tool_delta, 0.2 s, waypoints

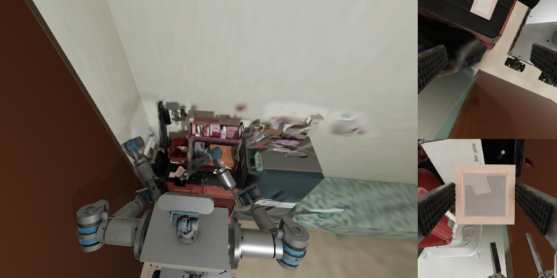R -161 1090 587, -49 85 19, -34 0 -94, 69. L -342 1096 593, 25 96 10, 34 1 -94, 93. Camera 1204, 2 77 64, 100 -3 0

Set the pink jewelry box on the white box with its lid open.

R500500500500500500489 L560509513484512529500
